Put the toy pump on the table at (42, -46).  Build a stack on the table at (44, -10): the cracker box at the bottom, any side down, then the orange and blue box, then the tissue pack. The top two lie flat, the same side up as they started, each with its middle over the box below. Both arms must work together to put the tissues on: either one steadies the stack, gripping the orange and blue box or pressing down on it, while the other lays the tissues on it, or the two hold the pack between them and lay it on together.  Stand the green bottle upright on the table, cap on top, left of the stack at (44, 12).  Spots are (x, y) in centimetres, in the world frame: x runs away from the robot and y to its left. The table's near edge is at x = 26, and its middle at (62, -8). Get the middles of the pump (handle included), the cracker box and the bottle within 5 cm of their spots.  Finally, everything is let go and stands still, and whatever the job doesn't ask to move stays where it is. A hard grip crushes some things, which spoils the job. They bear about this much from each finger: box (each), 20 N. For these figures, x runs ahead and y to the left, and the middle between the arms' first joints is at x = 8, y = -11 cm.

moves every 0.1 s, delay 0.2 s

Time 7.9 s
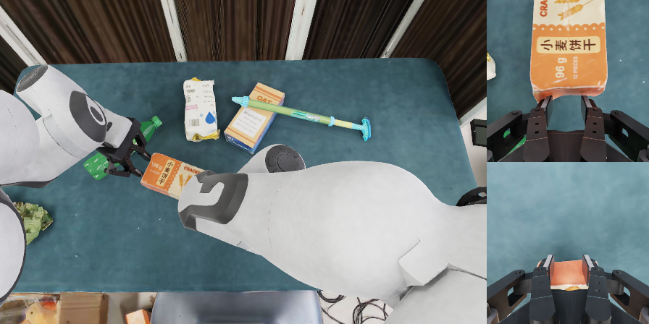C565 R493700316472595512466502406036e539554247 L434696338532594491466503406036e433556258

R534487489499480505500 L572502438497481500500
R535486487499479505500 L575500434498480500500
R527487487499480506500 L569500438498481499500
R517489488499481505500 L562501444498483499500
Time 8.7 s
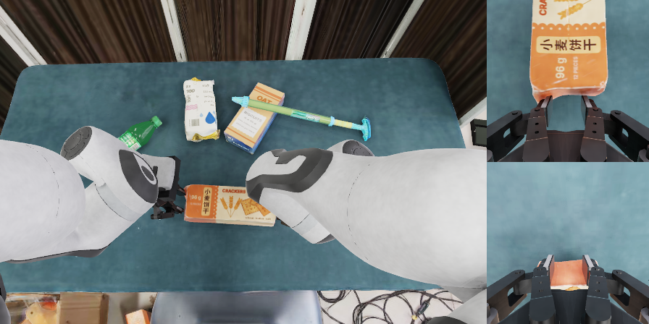C565 R522703312470595504497503400036e548552246 L460701314533594501499502400036e439551246

R474512494497497505500 L524518489
R473517495497498504500 L523522492
R472519497497499504500 L523524495
R471520500497499503500 L522524498
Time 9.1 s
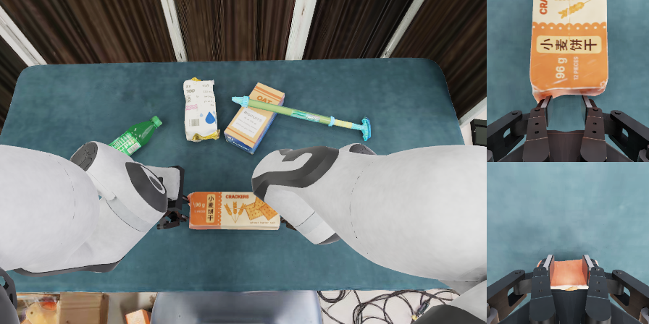C565 R524705310469595503499503400036e548553248 L461705311534594502501502400036e440552248

R471515502497499504500 L522518500
R471509503497499504500 L522512501
R471504502498499504500 L522506501
R471503502498499504500 L522505501
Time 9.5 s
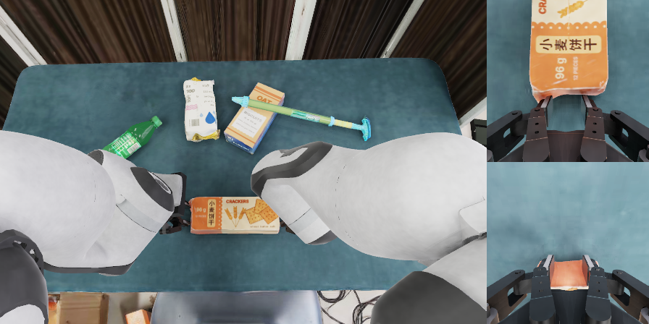C565 R523710310469595503499502400036e546554252 L461709310533594502501501400036e442554252

R471503502498499504500 L522505501
R471503502497499504500 L522505501
R471503502497499504500 L522505501
R471503502497499504500 L522505501
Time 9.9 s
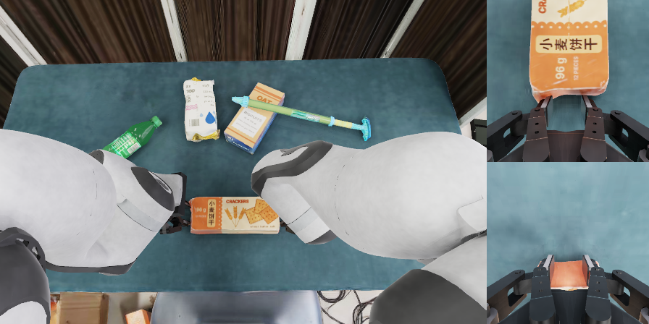C565 R524710310469595503499503400036e547554252 L461709310533594502501501400036e442554252

R478502502497499504500 L517504501
R484501502497499504500 L511503501
R494500501497499504500 L503501501
R504498501497499504500 L494500501
R512493500497499503500 L486495501
R520488500498498503500 L478489501
R519475500 L478478501
R515464498 L483468500
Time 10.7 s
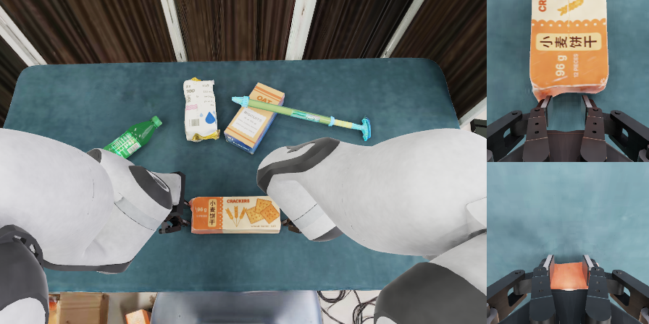C565 R527709311468595502499501400036e548554251 L459709311535594500500500400036e441553251

R513451508498501500524 L487451498
R512443517498503498524 L490439494
R511451540498505494523 L490434491
R510464559498506492511 L489435489
